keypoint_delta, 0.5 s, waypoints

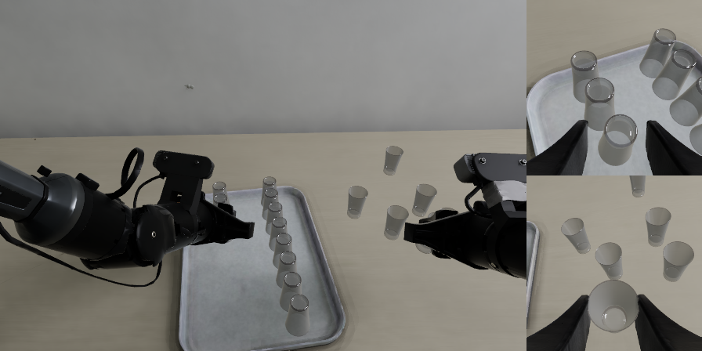R 227 352 322, -13 63 76, 99 17 2, 32. L -80 398 400, 28 61 74, 95 -6 -31, 40. Camera 462, -1 63 78, 100 2 0

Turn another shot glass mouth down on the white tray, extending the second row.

R398456524447464493415510480 L472434462544440506547521478
